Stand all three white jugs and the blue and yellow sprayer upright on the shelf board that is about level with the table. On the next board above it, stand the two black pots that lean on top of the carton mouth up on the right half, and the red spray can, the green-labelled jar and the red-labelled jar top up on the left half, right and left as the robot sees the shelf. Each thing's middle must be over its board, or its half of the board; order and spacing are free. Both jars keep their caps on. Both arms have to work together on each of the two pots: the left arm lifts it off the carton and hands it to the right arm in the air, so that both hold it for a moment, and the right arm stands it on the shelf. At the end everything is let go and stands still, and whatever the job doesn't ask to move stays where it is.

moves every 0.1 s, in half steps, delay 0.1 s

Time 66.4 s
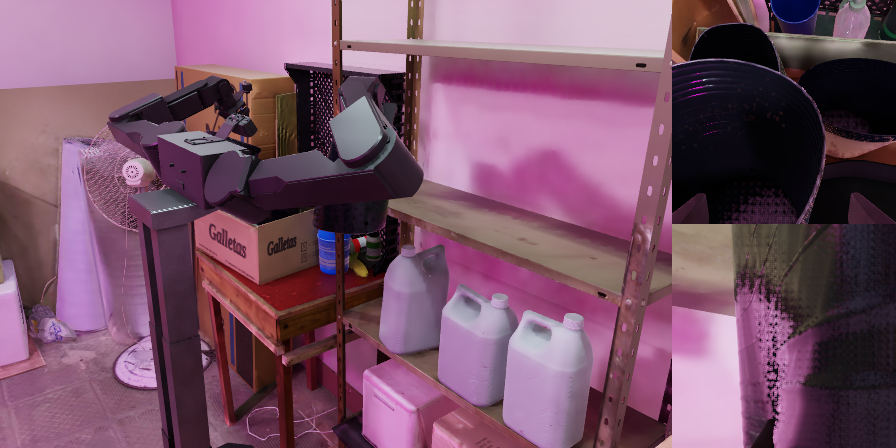C520 R526564572528568568408498539008e510550464 L418590747531581549573513433057e340572681

R622448407509540498493 L494504517500492502500
R627480402508540502493 L499506506
R630492400505542503493 L502506502
R628496400505542503493 L502506502
R626496400505542503493 L502506502
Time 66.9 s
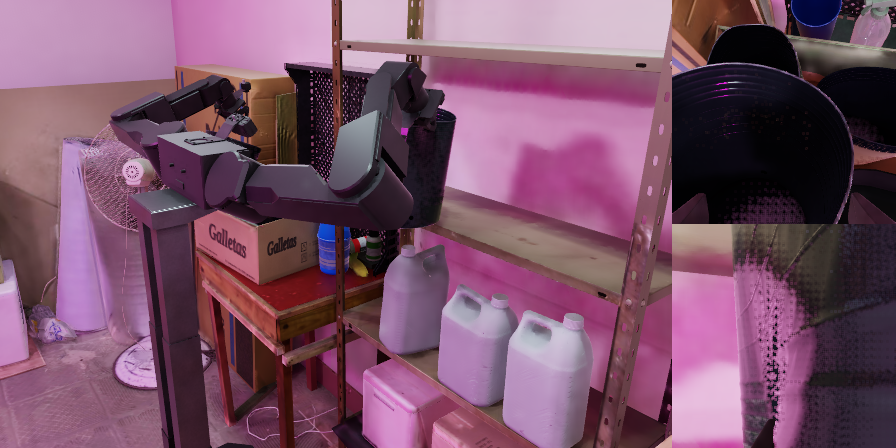C520 R553556552549564558424500565008e506558457 L416590751529581551576513437057e341571681

R627500394505542505493 L502506500
R629506394503542505493 L502506500
R627510396503542505493
R622518399503540507493
R612522407501538506493
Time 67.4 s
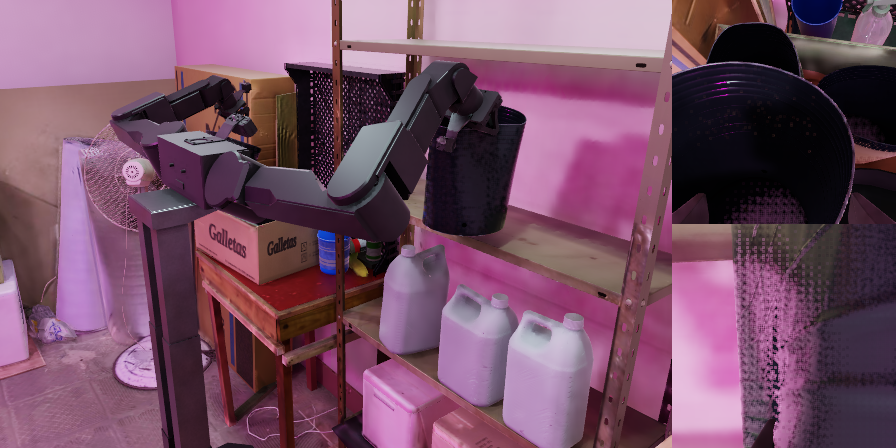C520 R581555531566562543446499584008e506561456 L417591751528581551576514436057e341571682

R600520412501536506493
R592518423499532506493
R593516425499532504493
R594520421499532504493
R593524419497534505493
